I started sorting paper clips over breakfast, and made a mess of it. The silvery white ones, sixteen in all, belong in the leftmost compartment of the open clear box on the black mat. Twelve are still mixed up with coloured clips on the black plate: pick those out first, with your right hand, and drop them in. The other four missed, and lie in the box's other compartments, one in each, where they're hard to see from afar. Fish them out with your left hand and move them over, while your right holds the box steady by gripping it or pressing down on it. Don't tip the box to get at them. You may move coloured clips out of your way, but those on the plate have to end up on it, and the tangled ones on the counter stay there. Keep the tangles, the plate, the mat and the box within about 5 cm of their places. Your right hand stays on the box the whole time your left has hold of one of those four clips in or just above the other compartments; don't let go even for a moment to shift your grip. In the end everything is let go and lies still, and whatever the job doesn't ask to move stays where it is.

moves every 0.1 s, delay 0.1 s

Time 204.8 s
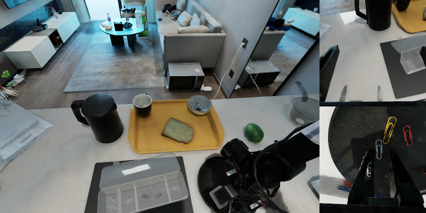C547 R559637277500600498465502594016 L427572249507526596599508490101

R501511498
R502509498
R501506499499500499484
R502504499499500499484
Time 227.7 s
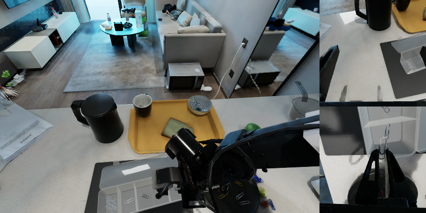C547 R507617277475597506501494600007 L427572249507526596599508490101

R429501489501507508494
R429501489501508508494
R429501488501508508494
R430501487502508508494
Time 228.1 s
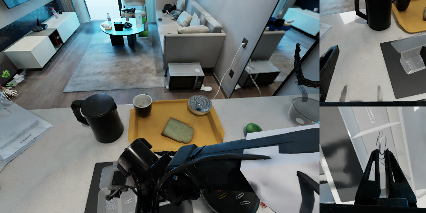C547 R479617274465593512516493599007 L427572249507526596599508490101

R441513489501506507494
R452525490501504506494
R474532495
R490533496
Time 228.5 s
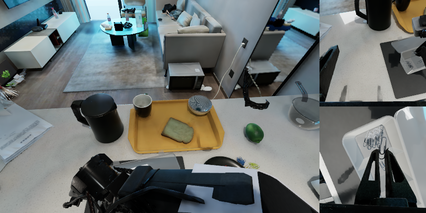C547 R461624271460590516522493597007 L427572249507526596599508490101

R497522498
R498513501
R499506501500500500514
R500502500500500500510
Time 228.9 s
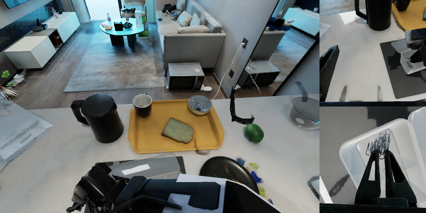C547 R460630271460590517523493597009 L427572249507526596599508490101

R500501500499500500506
hold
hold
hold
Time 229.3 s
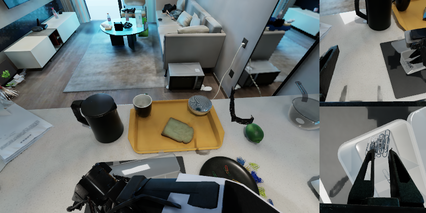C547 R460630271459590516523493597016 L427572249507526596599508490101

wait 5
R501490500500498498500
R502479499500495497500
R514467501501492496500
R528460503500490495500
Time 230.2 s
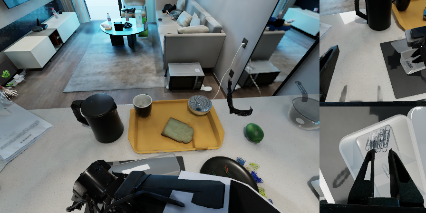C547 R463626271464592513516493598016 L427572249507526596599508490101

R548469505500490494500
R562485508500491494500
R573498507499491492500
R573500506499491492500
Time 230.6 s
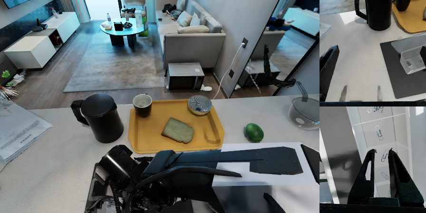C547 R484618272470595507499492600016 L427572249507526596599508490101

R571499506499491492500
R570497507500491493500
R570496507500491493500
R571497506499491493500
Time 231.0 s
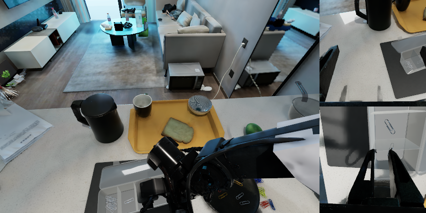C547 R512619274480598502482494598016 L427572249507526596599508490101

R570501506499492493500
R570505506500492492500
R565513505500492492500
R561518504500492493500
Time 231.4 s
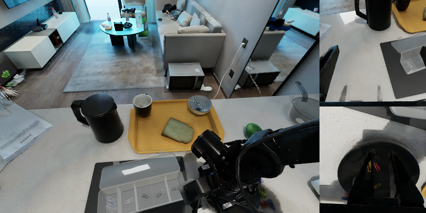C547 R538621276490600499467498594016 L427572249507526596599508490101

R559524504499491493500
R559527503499492492500
R550525503499494493500
R543523500499495493500
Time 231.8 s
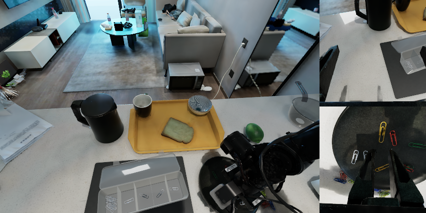C547 R559630278499600498454502589016 L427572249507526596599508490101

R529515501500496496500
R520510500499498497500
R510505500
R504502500
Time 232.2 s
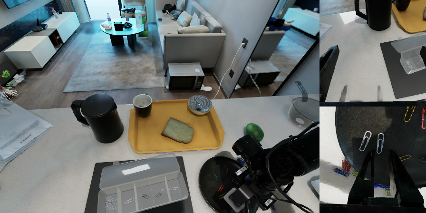C547 R568635278503600497451504587016 L427572249507526596599508490101

hold
hold
R501506500
R502511500501498500500
R502513498
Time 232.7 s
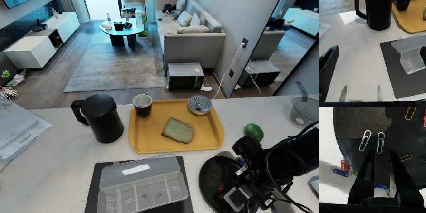C547 R568637279503600498450503587016 L427572249507526596599508490101

R502512498
R500509499
R500507499
R501504499499500500484
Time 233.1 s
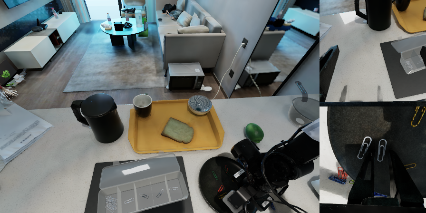C547 R568640278503600498450504586016 L427572249507526596599508490101

R501503499499500500484
R502503497499500499494
R502503497499500499494
R502503497499500499494
R502498497
R502493497
R502480497
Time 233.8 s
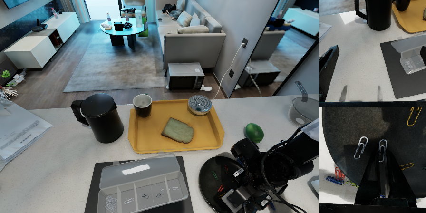C547 R568640278504600497450504586007 L427572249507526596599508490101

R499469501
R497475506
R497488507503500501494
R498496503
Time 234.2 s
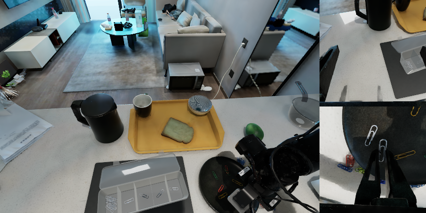C547 R569633278504600497450505586007 L427572249507526596599508490101

R498497502
R498497502
R498497502
R498498502
R499499502
R499499502
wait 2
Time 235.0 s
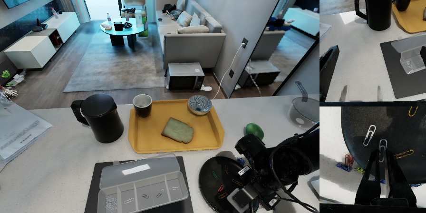C547 R569632278504600497449505586007 L427572249507526596599508490101

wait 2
R488494500500503502494
R476489500500506504494
R458481502501507506494
R446476502501510508494
R438474501501510510494
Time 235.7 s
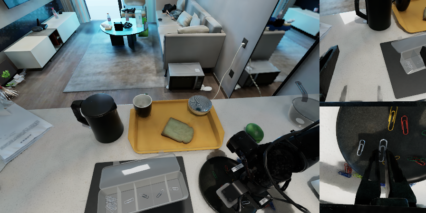C547 R555626278497600497463501593007 L427572249507526596599508490101

R438475501501510510494
R435480498501510509494
R432486495501510509494
R429494491501509509494
